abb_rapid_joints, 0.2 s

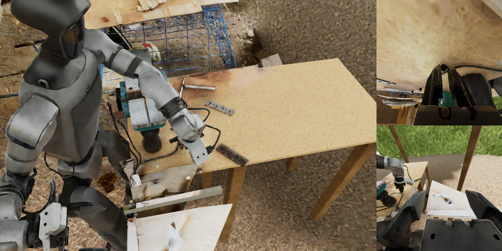R joints 15 -15 -72 -38 23 47 80, 168 -285 226, 90 36 -25, 36 -93 -5, 80. L joints -85 2 -111 65 -65 79 -39, 258 96 14, -24 24 -94, -72 -69 0, 12. Camera 394 -490 849, -12 62 -77, 98 18 -1
T_ROB_R: MoveAbsJ [15.1,-14.6,-71.7,-38.4,22.6,47.0,80.0], vmax, fine, tool0;
T_ROB_R: g_MoveTo 79.8;
T_ROB_L: MoveAbsJ [-85.1,2.3,-110.6,65.4,-65.0,78.8,-38.8], vmax, fine, tool0;
T_ROB_L: g_MoveTo 11.8;

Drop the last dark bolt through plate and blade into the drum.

T_ROB_L: MoveAbsJ [-86.0,2.1,-110.9,65.2,-64.9,79.5,-39.3], vmax, fine, tool0;
T_ROB_L: g_MoveTo 1.0;
